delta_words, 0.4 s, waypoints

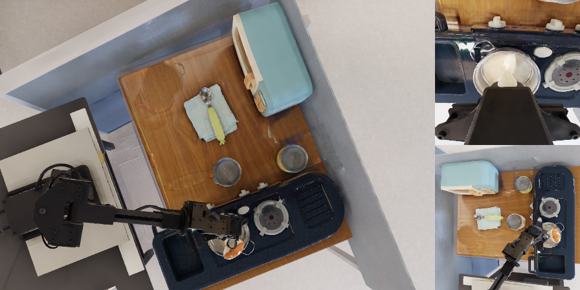R 25 893 -122, 8 98 -20, 92 1 40, 13. Camera 1008, 1 100 8, 100 -1 0

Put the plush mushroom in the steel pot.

R down 34 near 1 tipaway 0 close 13
